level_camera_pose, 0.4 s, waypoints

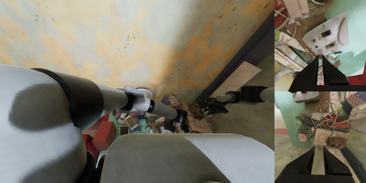R 463 479 277, 0 100 0, -1 0 100, 26. L 222 618 229, 0 100 0, -36 0 -93, 10. Base. Camera 762, 0 72 70, 100 -1 0
R616620319500600500499500600026 L555654307500600500464500407010 B500500500

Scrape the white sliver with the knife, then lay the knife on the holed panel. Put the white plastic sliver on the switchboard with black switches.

R616620319500600500499500600027 L556656307500600500464500407000
